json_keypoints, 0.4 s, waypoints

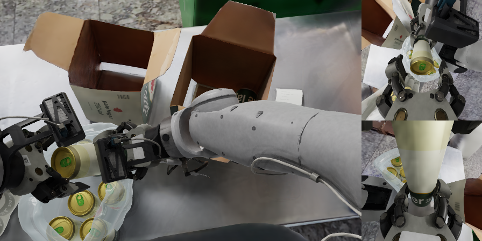R 369 131 246, -1 87 -49, 97 13 22, 62. L 345 169 332, 23 -49 -84, -92 -39 -3, 86. Camera 180 7 912, 35 -4 -94, -12 -99 0
{"right": {"points": [370.5, 25.9, 304.4, 329.7, 125.3, 237.0, 408.7, 136.3, 255.1]}, "left": {"points": [317.3, 227.5, 433.1, 296.7, 148.5, 330.5, 393.8, 189.7, 333.6]}}

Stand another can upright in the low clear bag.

{"right": {"points": [369.7, 27.7, 305.0, 343.0, 129.5, 241.8, 393.3, 136.5, 253.1]}, "left": {"points": [317.3, 227.5, 433.1, 296.5, 148.5, 330.5, 393.8, 189.8, 333.5]}}
